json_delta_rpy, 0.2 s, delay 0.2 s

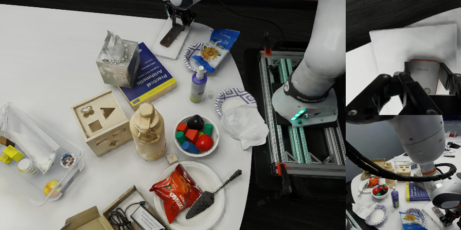R 418 -381 27, 5 -3 -100, -87 48 -6, 46. Camera 398 478 848, 2 -45 -89, -100 -5 0

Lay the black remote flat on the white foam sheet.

{"arm": {"position": {"x": 0.0, "y": -0.5, "z": -0.1}, "rotation": {"roll": 0.0, "pitch": 0.0, "yaw": 0.4}, "grip": 0.69}}
